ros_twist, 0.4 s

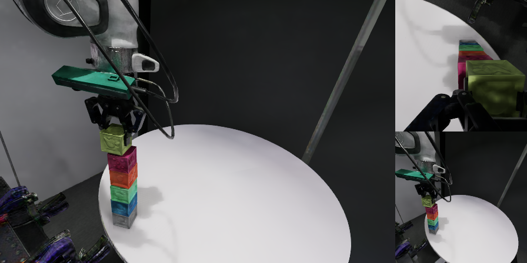R 370 -94 302, -3 1 -100, -45 89 3, 49. Camera 120 -480 573, 75 47 -46, 59 -80 13

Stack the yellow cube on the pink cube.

twist: {linear: {x: 0.000, y: 0.000, z: 0.002}, angular: {x: -0.01, y: 0.00, z: 0.00}}
gripper: {position: 0.009}
